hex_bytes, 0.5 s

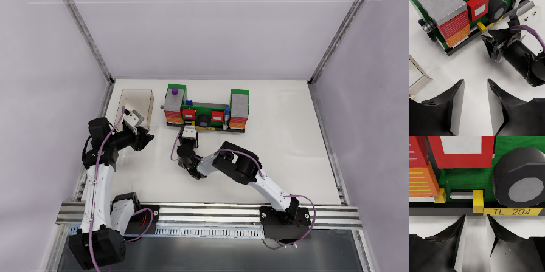R -64 895 544, 11 0 99, 99 -1 -11, 28. L -217 739 435, 66 34 66, 71 0 -71, 32. Camera 956, 0 87 50, 100 1 0

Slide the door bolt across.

8027FA898800800800AEA800800800800800800A25
